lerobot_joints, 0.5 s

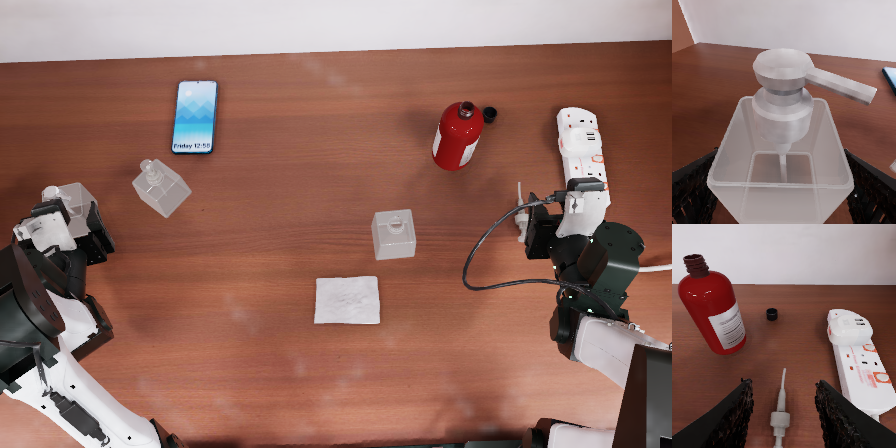R joints -14 85 19 44 -15 -5, 370 -301 120, 94 2 -35, 2 -100 -1, 41. L joints 35 125 35 73 23 6, 404 462 48, 94 21 -26, 21 -98 0, 74. Camera 12 24 899, 39 0 -92, -3 -100 -1
{"right_j1.pos": -14.4, "right_j2.pos": 84.6, "right_j3.pos": 19.0, "right_j4.pos": 44.2, "right_j5.pos": -14.7, "right_j6.pos": -5.3, "right_grip.pos": 46, "left_j1.pos": 35.2, "left_j2.pos": 124.9, "left_j3.pos": 35.2, "left_j4.pos": 73.4, "left_j5.pos": 22.7, "left_j6.pos": 6.5, "left_grip.pos": 84}

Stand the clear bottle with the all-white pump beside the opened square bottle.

{"right_j1.pos": -14.4, "right_j2.pos": 84.6, "right_j3.pos": 19.0, "right_j4.pos": 44.2, "right_j5.pos": -14.7, "right_j6.pos": -5.3, "right_grip.pos": 47, "left_j1.pos": 35.3, "left_j2.pos": 125.5, "left_j3.pos": 36.4, "left_j4.pos": 72.5, "left_j5.pos": 22.8, "left_j6.pos": 6.3, "left_grip.pos": 56}
